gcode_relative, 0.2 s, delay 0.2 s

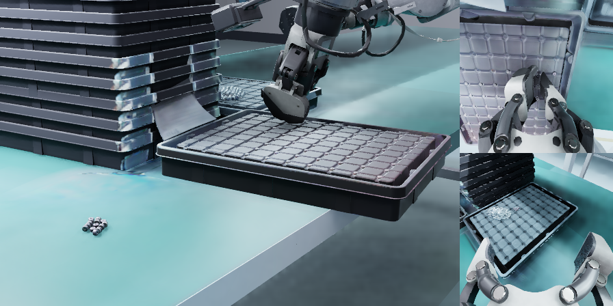R 260 -342 123, 93 26 -24, 27 -96 2, 121. L 267 -19 52, 29 -12 -95, -39 -92 -1, 4. Camera 288 767 233, 6 -96 -29, -100 -7 0

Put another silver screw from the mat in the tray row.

T2 G91 G1 X0.0 Y0.5 Z-1.0 A0.0 B0.0 C0.0 S1.3
